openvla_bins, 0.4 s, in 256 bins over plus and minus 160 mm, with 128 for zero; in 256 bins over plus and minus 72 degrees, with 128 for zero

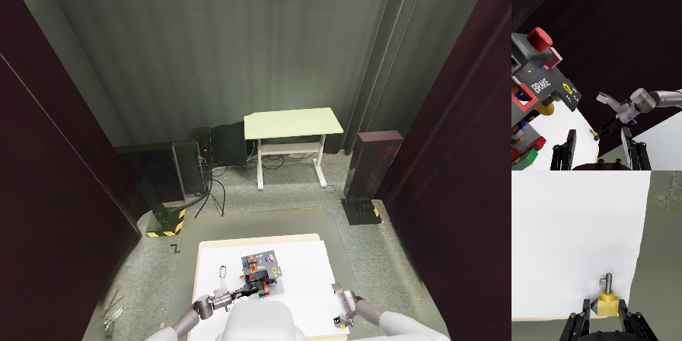R 429 772 1141, 8 78 62, 99 -11 1, 34. L 13 560 1106, 95 -25 21, 16 -19 -97, 60. Camera 1386, -3 -71 -71

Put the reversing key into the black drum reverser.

127 108 108 128 128 128 0 112 105 111 153 117 140 176
